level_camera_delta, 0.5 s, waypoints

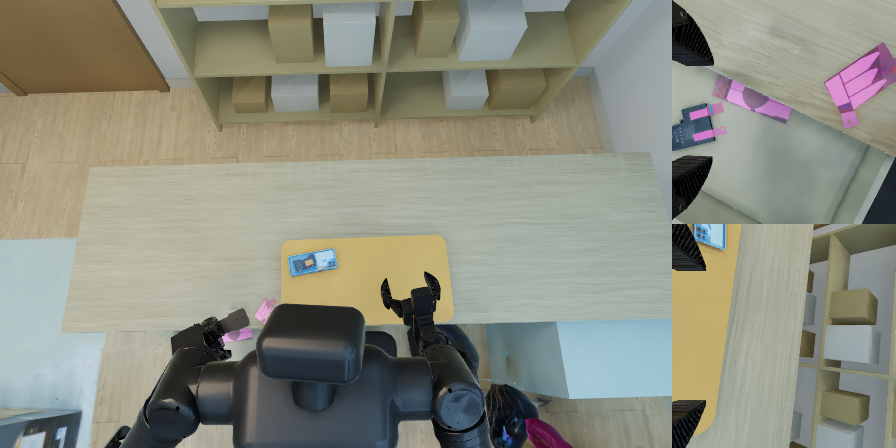R 181 1187 235, -12 55 83, 98 -3 17, 105. L -376 1355 65, 0 100 0, 44 0 -90, 79. Camera 1406, -1 95 31, 100 1 0

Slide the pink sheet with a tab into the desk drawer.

L597503585500538500501
